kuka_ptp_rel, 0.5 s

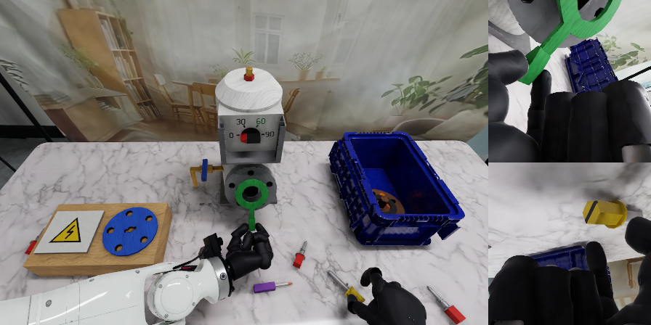R joints -127 -62 74 -113 -48 41 -21, 323 -260 46, 52 44 -74, -65 76 0, 31, tips -18 -137 198, -6 -170 192, -30 -138 95, -13 -136 83, 2 -128 80. L joints 48 -60 5 -81 156 13 -8, 463 -30 70, 97 6 -25, 7 -100 2, 14, tips -27 156 182, -18 166 176, -29 139 86, -18 136 76, 1 130 70. Camera 166 -11 624, 68 0 -73, 0 -100 0

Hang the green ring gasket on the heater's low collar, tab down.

R: GRIP(34.7)
L: PTP_REL {A1 -0.20, A2 -1.30, A3 -0.52, A4 3.52, A5 -0.76, A6 2.29, A7 1.34}
L: GRIP(0.0)
